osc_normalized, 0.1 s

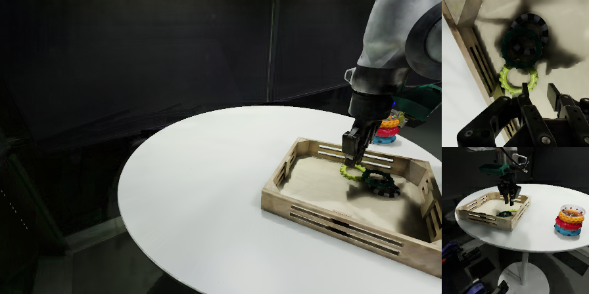R 495 87 58, 0 -1 -100, -12 99 -1, 32. Camera 281 573 350, 76 -43 -48, -51 -86 -5

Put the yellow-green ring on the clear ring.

[0.000, -0.001, -0.037, 0.000, 0.000, 0.000, 0.28]
